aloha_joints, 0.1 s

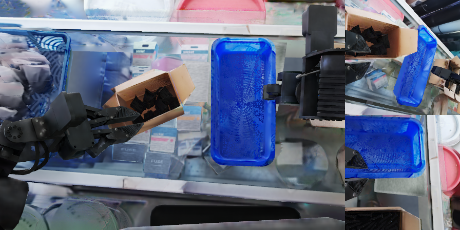R joints -40 -51 66 -113 -125 26 -63, 364 -105 63, 20 21 -96, -3 -98 -22, 17. L joints 29 37 6 -131 -3 31 -58, 299 178 97, 28 -65 -71, -92 -40 0, 17. Camera 152 -4 860, 21 13 -97, 3 -99 -13
[0.508, 0.640, 0.111, -2.292, -0.054, 0.536, -1.021, 0.16, -0.701, -0.885, 1.151, -1.975, -2.184, 0.459, -1.095, 0.16]

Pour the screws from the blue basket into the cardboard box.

[0.612, 0.656, 0.316, -2.418, 0.013, 0.584, -1.112, 0.16, -0.753, -0.971, 1.086, -2.090, -2.316, 0.477, -1.177, 0.17]
